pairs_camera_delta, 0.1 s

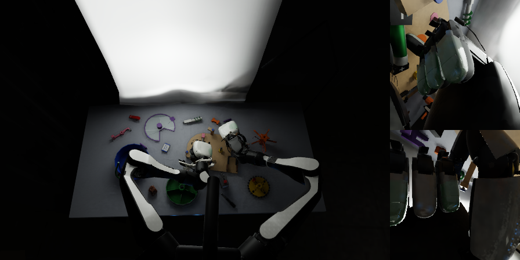R 171 54 1291, -40 43 81, 21 90 -37, 0, tips 44 82 60, 46 61 67, 19 76 -1, 32 72 -13, 47 73 -29. L 26 137 1247, 10 29 95, 6 -96 29, 15, tips 16 -91 64, 20 -53 70, 9 -76 -4, 27 -74 -14, 44 -77 -30. Camera 1209, 0 -42 -91

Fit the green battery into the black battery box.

R: position x=+0 y=+15 z=+5 rotation rx=-2.1 ry=-0.4 rz=+0.3 thumb thumb_x=+0 thumb_y=+0 thumb_z=+0 index index_x=+0 index_y=+0 index_z=+0 | L: position x=-8 y=-3 z=+1 rotation rx=+0.6 ry=-1.4 rz=-0.4 grip=-15 thumb thumb_x=+0 thumb_y=+0 thumb_z=+0 index index_x=+0 index_y=+0 index_z=+0
